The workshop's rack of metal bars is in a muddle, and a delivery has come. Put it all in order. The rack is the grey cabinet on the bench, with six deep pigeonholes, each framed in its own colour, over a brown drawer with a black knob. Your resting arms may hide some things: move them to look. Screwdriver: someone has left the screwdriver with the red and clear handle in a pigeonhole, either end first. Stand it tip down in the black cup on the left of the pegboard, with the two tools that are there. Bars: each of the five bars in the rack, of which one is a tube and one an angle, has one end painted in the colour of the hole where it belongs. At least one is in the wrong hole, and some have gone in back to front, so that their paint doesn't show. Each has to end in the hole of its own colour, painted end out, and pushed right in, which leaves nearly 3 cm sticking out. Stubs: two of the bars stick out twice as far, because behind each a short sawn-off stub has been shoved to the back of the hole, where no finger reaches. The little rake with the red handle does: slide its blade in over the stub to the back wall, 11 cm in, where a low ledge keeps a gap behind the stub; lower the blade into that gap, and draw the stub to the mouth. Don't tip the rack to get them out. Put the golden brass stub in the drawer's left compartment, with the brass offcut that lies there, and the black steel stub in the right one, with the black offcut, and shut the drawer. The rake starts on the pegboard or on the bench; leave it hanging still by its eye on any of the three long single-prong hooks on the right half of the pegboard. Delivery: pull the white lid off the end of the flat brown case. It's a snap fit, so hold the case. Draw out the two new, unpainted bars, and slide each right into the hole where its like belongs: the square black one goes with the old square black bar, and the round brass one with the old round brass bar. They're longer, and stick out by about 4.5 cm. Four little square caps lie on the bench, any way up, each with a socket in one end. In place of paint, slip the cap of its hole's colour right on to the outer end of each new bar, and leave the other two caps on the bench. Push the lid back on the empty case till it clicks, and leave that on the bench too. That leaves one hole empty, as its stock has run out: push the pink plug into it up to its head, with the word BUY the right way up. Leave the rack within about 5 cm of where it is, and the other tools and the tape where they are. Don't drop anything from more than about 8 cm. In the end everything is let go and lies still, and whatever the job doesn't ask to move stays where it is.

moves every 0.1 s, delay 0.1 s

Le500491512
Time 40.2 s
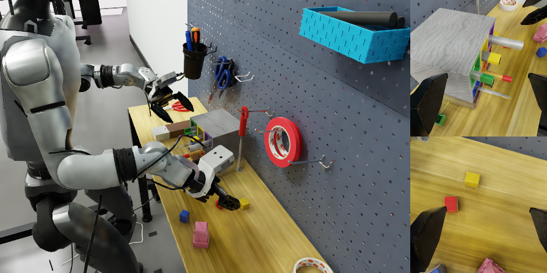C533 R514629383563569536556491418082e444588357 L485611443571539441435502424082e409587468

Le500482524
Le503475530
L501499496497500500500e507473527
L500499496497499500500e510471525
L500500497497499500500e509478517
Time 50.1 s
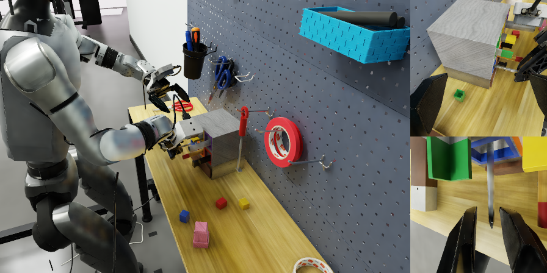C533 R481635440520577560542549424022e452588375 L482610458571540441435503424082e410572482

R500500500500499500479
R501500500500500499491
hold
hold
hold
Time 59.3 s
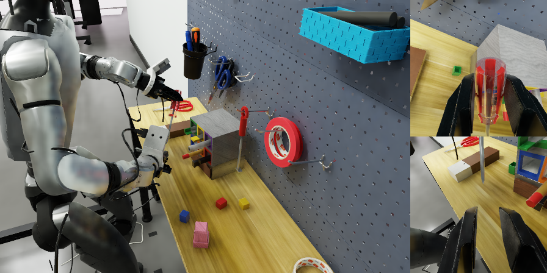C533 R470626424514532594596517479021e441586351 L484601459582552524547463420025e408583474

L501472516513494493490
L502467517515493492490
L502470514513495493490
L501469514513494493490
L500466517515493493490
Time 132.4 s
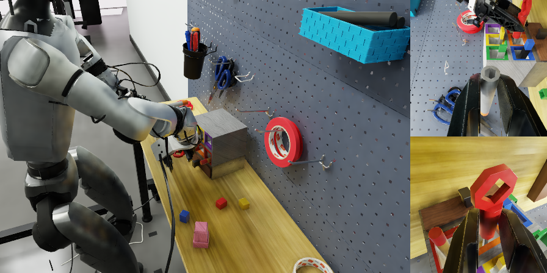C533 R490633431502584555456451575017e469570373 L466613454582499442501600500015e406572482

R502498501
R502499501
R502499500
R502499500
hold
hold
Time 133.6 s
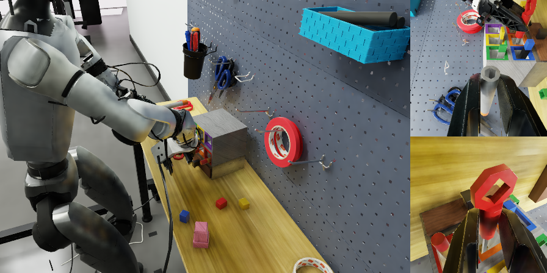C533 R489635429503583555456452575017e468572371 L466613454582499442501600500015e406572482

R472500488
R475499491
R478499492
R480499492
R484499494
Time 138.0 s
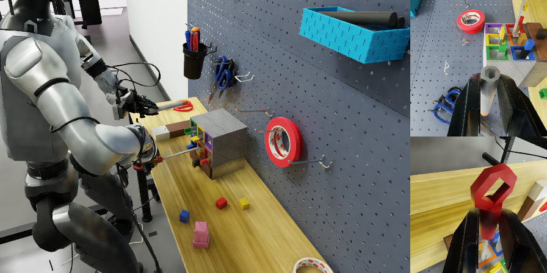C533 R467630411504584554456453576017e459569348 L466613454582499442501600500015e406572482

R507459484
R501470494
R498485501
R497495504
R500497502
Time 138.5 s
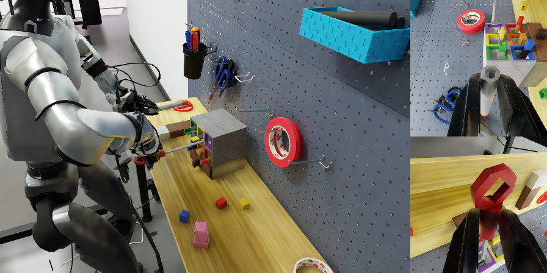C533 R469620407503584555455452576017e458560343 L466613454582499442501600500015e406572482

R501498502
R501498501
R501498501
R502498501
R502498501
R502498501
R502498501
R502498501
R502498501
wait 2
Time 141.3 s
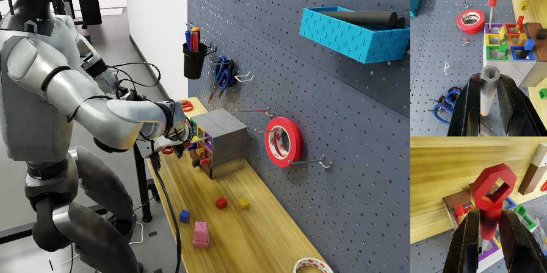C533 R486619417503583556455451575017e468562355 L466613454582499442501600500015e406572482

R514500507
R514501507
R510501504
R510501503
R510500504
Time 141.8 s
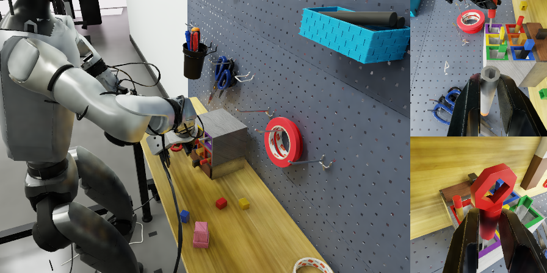C533 R490620420502583556456450575017e470562359 L466613454582499442501600500015e406572482

R511499505
R508500502
R508501502
R508501503
R509501504
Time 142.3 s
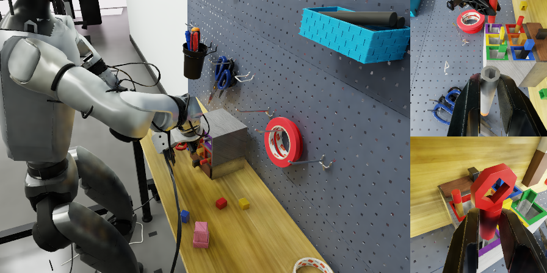C533 R493620422502582557456450575017e471562362 L466613454582499442501600500015e406572482

R509501503
R507501501
R505500500
R503500500
R502499500
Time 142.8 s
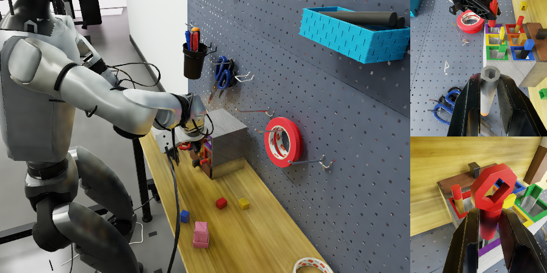C533 R495621422502583556457450575017e472562364 L466613454582499442501600500015e406572482

R502499501
R502499501
R502499500
R502499500
R502499500
R502499500
R502499500
R502499500
R502499501
R502505500
R501511500
R497509498
R494506494
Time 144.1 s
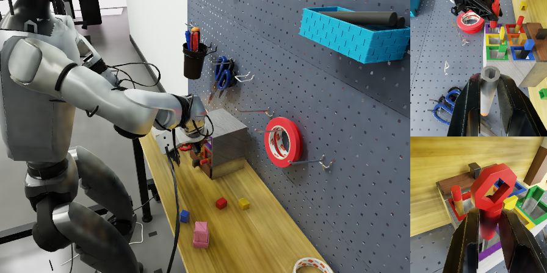C533 R495622423502582557455450574017e471562363 L466613454582499442501600500015e406572482

R481502488
R472502484
R472500488
R476500492
R479500492
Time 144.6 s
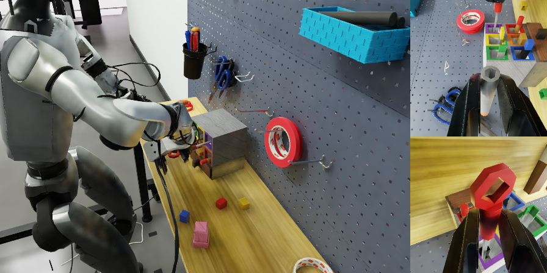C533 R487623417503583556455451575016e468563356 L466613454582499442501600500015e406572482

R481500493
R484499494
R487500495
R490500496
R492500497
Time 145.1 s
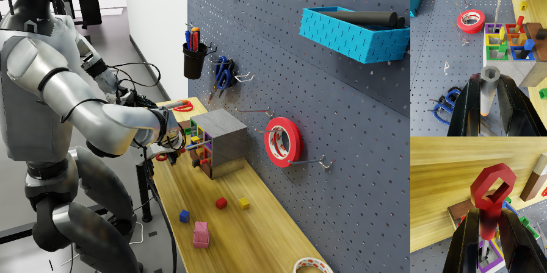C533 R480623414502583556456450575017e465562351 L466613454582499442501600500015e406572482

R492500496
R492500496
R492500496
R495501498
R497501499
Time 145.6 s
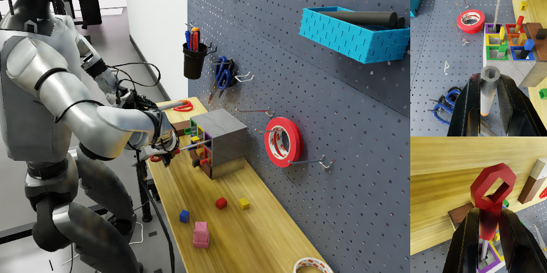C533 R477622412502583556456450575017e464562349 L466613454582499442501600500015e406572482

hold
hold
hold
hold
hold
hold
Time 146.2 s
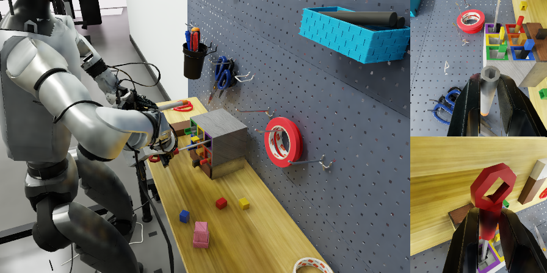C533 R477623412502583556456450575017e463562349 L466613454582499442501600500015e406572482

hold
R499500499
R498500498500499499490
R501500500
R504499502
R504493502
R503487501
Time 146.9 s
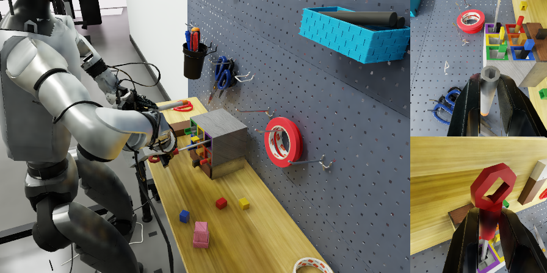C533 R477622412503583556454451574017e463562348 L466613454582499442501600500015e406572482

R497488498
R491493496
R488497495
R488499495
R486499493
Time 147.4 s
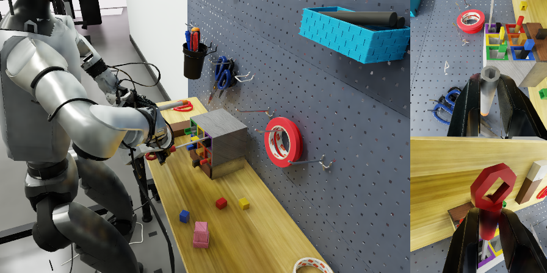C533 R474620410502583556455451574017e461560345 L466613454582499442501600500015e406572482

R482499490
R491494481507503504490
R501490473514505508490
R509490478517509509490
R510492489517511509490
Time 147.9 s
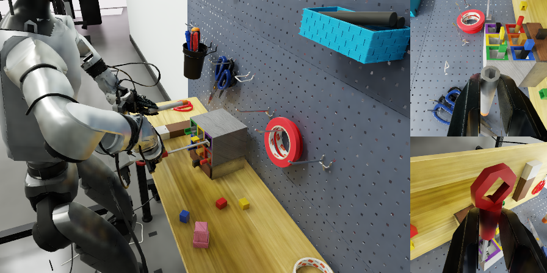C533 R472617401501576565463440571017e456556339 L466613454582499442501600500015e406572482

R511493498517513509490
R514493500516516509490
R514494501516517508490
R513495503516518508490
R514495503515518508490
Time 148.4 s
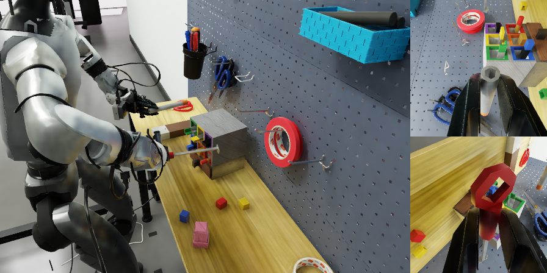C533 R476615402508559581486421559017e453557337 L466613454582499442501600500015e406572482

R514495503515518508490
R515495502515517508490
R514495502515517509490
R515495502515518509490
R514495502515518509490
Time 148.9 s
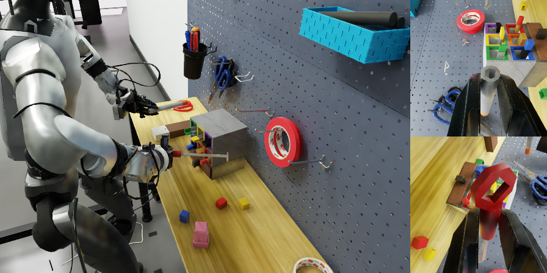C533 R481613404523542588509409541017e451561337 L466613454582499442501600500015e406572482

R514496501515518508490
R514496501515518508490
R514496501515518508490
R514495500515517508490
R514496500515517508490
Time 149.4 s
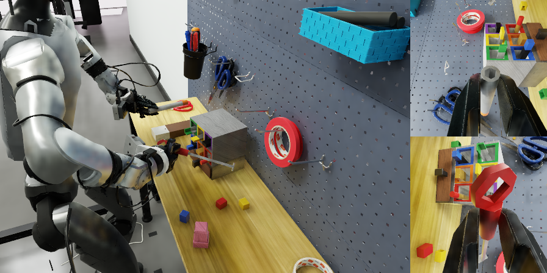C533 R486611406542525587528405514017e448567338 L466613454582499442501600500015e406572482

R514496500515517509490
R514496500515518509490
R514496500515518508490
R513496500515517508490
R512496501515517508490
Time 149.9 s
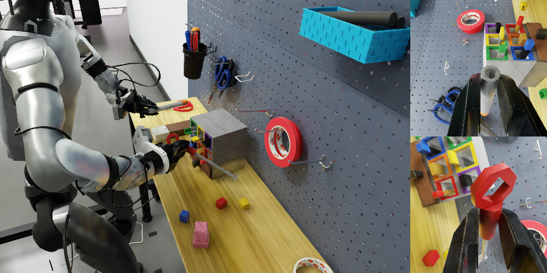C533 R491609407561513578539409484017e446573341 L466613454582499442501600500015e406572482

R512496500515517509490
R511496501515517509490
R511496500515517508490
R511497501515516508490
R511497501515516508490
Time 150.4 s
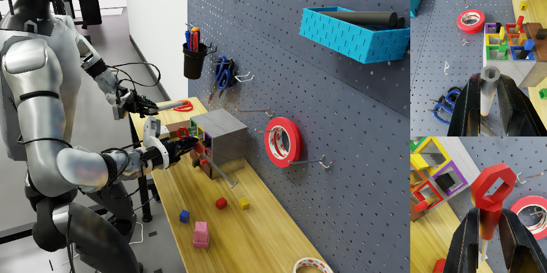C533 R497607409578505562541421454017e444580345 L466613454582499442501600500015e406572482

R511497501515516509490
R511498500514517509490
R510497500515517508490
R510497500515516508490
R509497501515516508490
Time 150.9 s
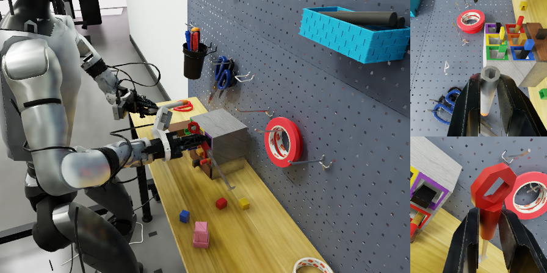C533 R502605410591503541535440428017e442586352 L466613454582499442501600500015e406572482

R510498501514516509490
R510498502514516509490
R510497501514516508490
R510496502515516507490
R510497502514516507490
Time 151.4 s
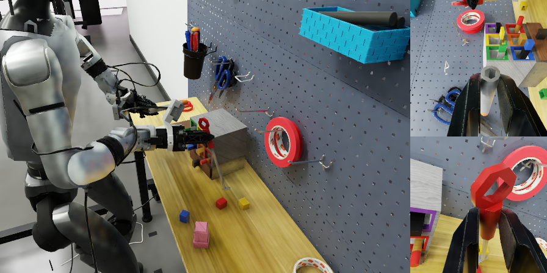C533 R507604410598509518520462410017e441591362 L466613454582499442501600500015e406572482

R510497502514516508490
R509497503514515508490
R509497503514515508490
R509496504514515508490
R509495504514515508490
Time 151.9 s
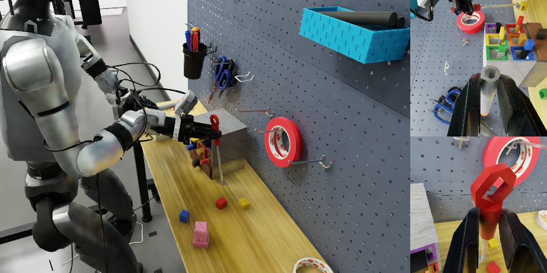C533 R512603411598520496499484401017e442592374 L466613454582499442501600500015e406572482

R507487504512515510490
R505480504510514511490
R502484504506508508490
R499492504503502503490
R498496504
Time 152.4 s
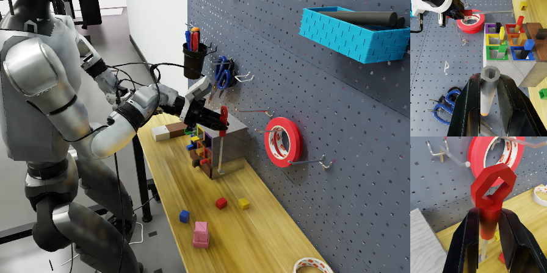C533 R515598410592534481481495402016e445591384 L466613454582499442501600500015e406572482

R498495507
R498496507
R498496507
R498496507
R498496507
R498496507
R498496507
R498497507
R498497505
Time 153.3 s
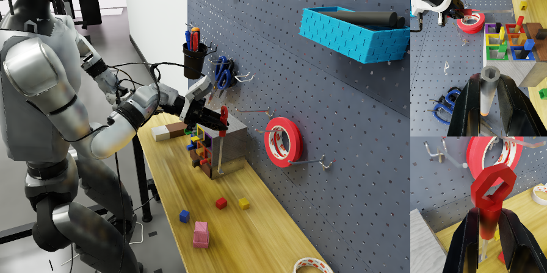C533 R515598411593533482482496402017e445591383 L466613454582499442501600500015e406572482

R499498503
R499498503
R499499502
R499499502
R500499502
R500499502
R500499502
R500499502
R499499502
R499499502
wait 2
R510499505500500498490
R521499508501501497490
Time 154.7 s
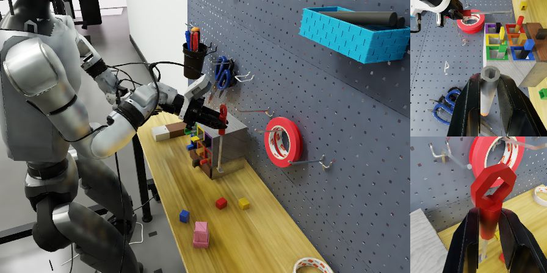C533 R515597412593532483483496402016e446590384 L466613454582499442501600500015e406572482

R518501506500502497490
R514503501
R512503501
R515503503
R515505503
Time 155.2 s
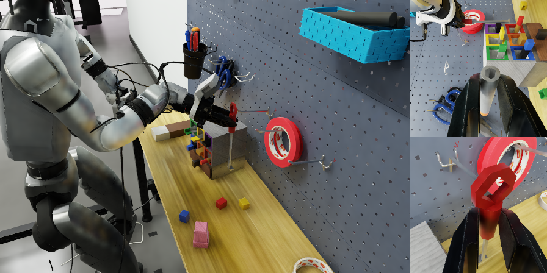C533 R522598414594530482482497402016e450587387 L466613454582499442501600500015e406572482

R513505502
R511503501
R510502501
R510501502
R509500502
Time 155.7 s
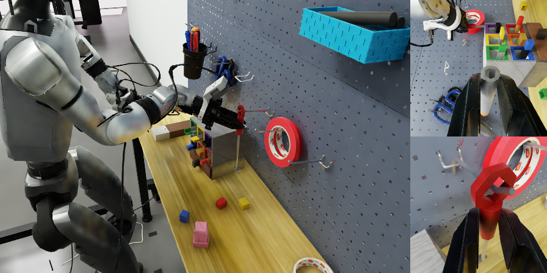C533 R527600416593531481481497402017e453585389 L466613454582499442501600500015e406572482

R507500501
R505501500
R504502500
R503501500
hold
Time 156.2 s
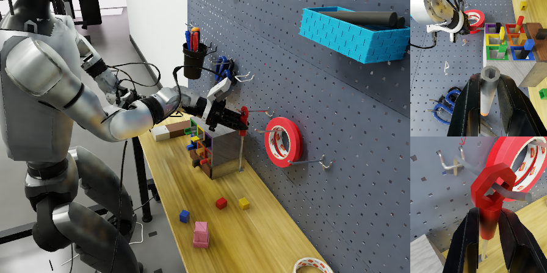C533 R528601416593530481481497402017e454584390 L466613454582499442501600500015e406572482

hold
hold
R501500499500500500518
R501500499500500500518
R500500500500500500514
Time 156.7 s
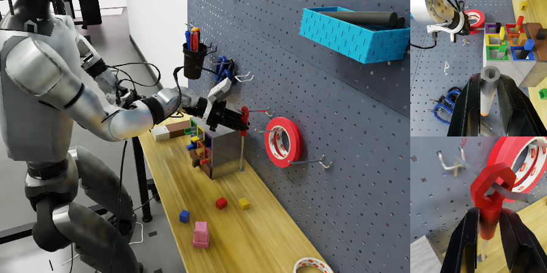C533 R529601416593530481481498402031e454584390 L466613454582499442501600500015e406572482

hold
hold
hold
hold
R494498501
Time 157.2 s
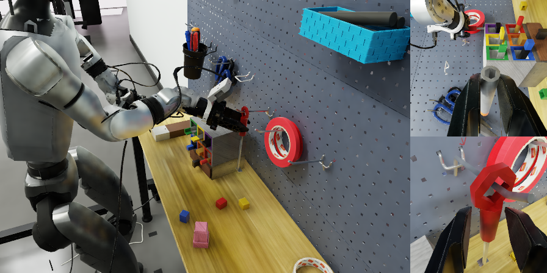C533 R529601416593530481481498402033e454584390 L466613454582499442501600500015e406572482

R489496502
R487494503
R491494503
R493495502
R493495502
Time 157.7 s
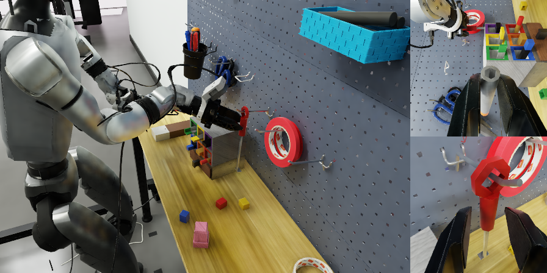C533 R525600417593530481481498402033e452586390 L466613454582499442501600500015e406572482

R492496502
R491496503
R491496503
R492496502
R496497501
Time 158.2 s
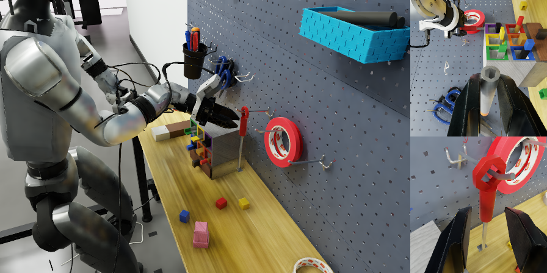C533 R521599417593530481481498402033e450587390 L466613454582499442501600500015e406572482

R498498501
hold
hold
hold
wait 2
Re511497491
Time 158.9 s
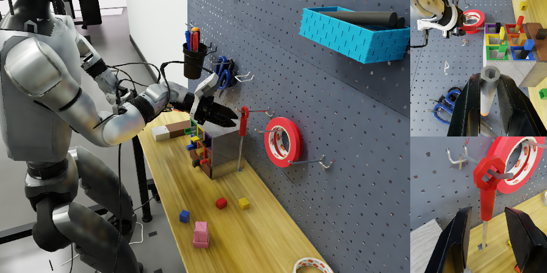C533 R521598418594530481481498402033e451586389 L466613454582499442501600500015e406572482

Re522491483
R499502503e525488482
R497506504502499503500
R497506502502500503500
R500503498
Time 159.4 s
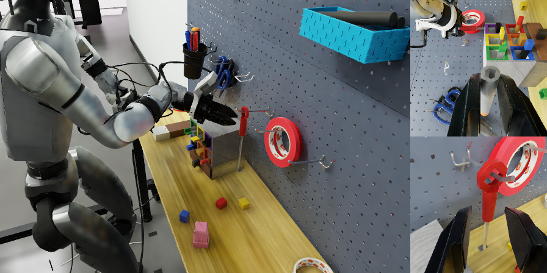C533 R520598419594529482482497402033e457584385 L466613454582499442501600500015e406572482

R502501497
R502500497
R502500497
R503500497
R503500497
R503500497
R503499497
R503499497
R502499497
R502500498
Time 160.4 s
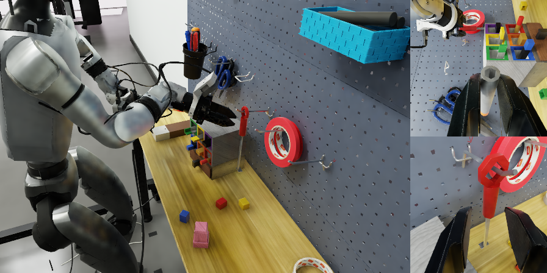C533 R520599419594530482482497402033e456585383 L466613454582499442501600500015e406572482

R487501495503496503500
R473503492506490507500
R470501495506488507500
R471508501508486507500
R471519502508486509500e475513478
R477519501507488508500e477512483
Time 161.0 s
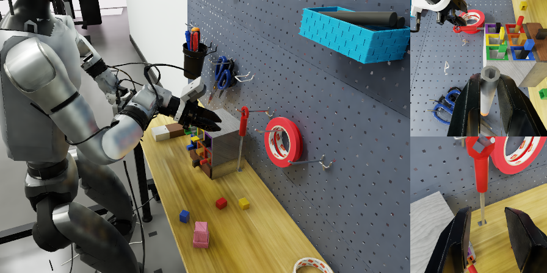C533 R508604416591541499498504400033e451588374 L466613454582499442501600500015e406572482

R481520503507489506500
R484524502507488505500
R484526500506490506500
R482527503507488507500
R480531503508487508500
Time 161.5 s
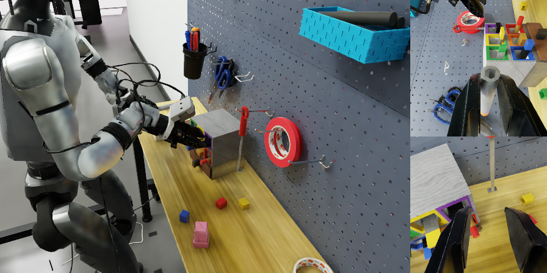C533 R499614417585549519515513402033e442591365 L466613454582499442501600500015e406572482

R481530502507489508500
R481531503507489508500
R480534503507488509500
R482531501506489508500
R487530507507488509500
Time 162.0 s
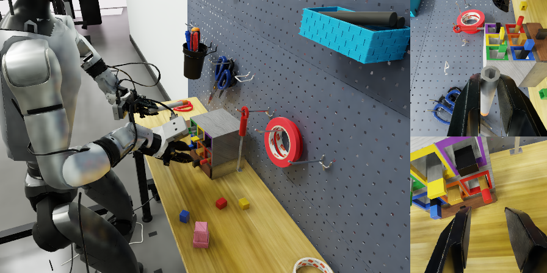C533 R491627419573555540531525408033e438591361 L466613454582499442501600500015e406572482

R491528511507488509500
R493526509505490509500
R499519510505493507500
R502514512504494506500
R504511511503496505500
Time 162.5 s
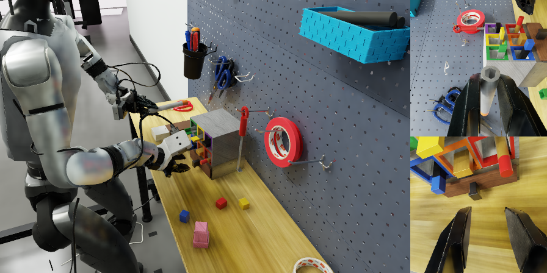C533 R489636425560558555543536417033e440591362 L466613454582499442501600500015e406572482

R503510507502497505500
R502509505502497505500
R502508504502498504500
R502507504502498504500
R503506504502499503500
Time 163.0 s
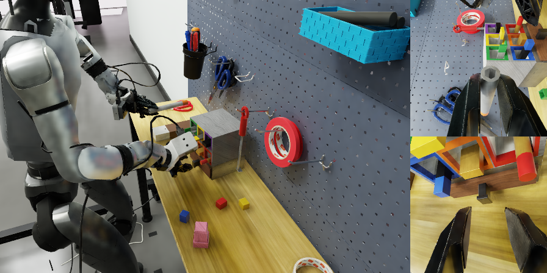C533 R490639429554559560546540421033e444591365 L466613454582499442501600500015e406572482

R504506504502499503500
R503504502501500503500
R502503498
R501501498
R502501498
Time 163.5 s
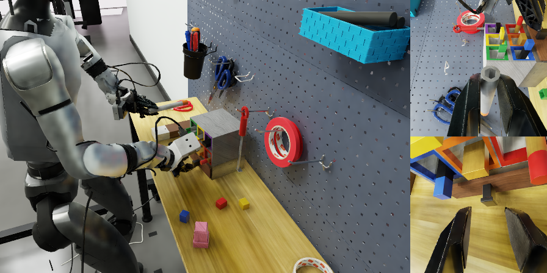C533 R490640430551559562547541422033e445591367 L466613454582499442501600500015e406572482

R502501497
R502501497
R501500498
R501500498
R502500498
R501500498
R501500498
R502500498
R502500498
R502500498
R509509507502501501500
R516518516
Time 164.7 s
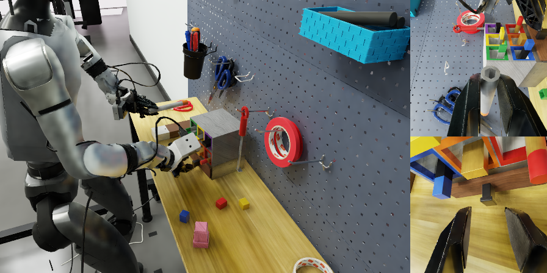C533 R491641431550559563547542423033e446591369 L466613454582499442501600500015e406572482

R515518510
R509514498
R502506497500501500477
R503502498500501500477
R502500498501501500486
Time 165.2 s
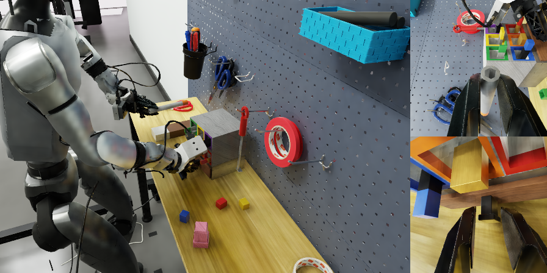C533 R494645435551559563547543422020e448590377 L466613454582499442501600500015e406572482

R502500499501501500490
R502500499501501500490
R502500498500501500490
R499500497
R495500495
